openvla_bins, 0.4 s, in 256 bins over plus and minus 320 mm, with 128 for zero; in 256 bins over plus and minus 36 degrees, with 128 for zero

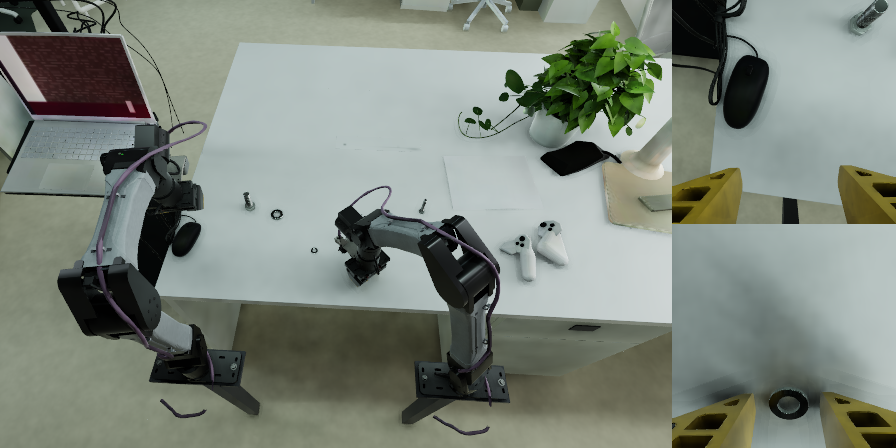R 80 142 1013, 0 56 83, 79 -51 34, 33. L -361 -43 877, -5 25 97, 99 -9 7, 50. Camera 935, 1 -55 -83

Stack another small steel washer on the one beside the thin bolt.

128 128 128 127 128 128 36 128 128 128 128 128 128 137
